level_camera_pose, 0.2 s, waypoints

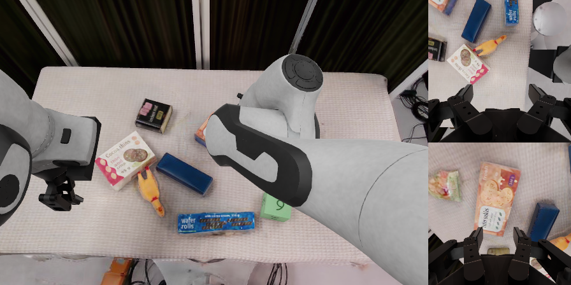R 68 684 317, -23 96 16, -39 6 -92, 48. L -238 546 153, 3 100 -1, -2 -1 -100, 85. Camera 852, 2 93 38, 100 -2 0
R517671329477596516461506408048 L440636288503600499498499400085

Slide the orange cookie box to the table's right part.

R509677336474595517455504411048
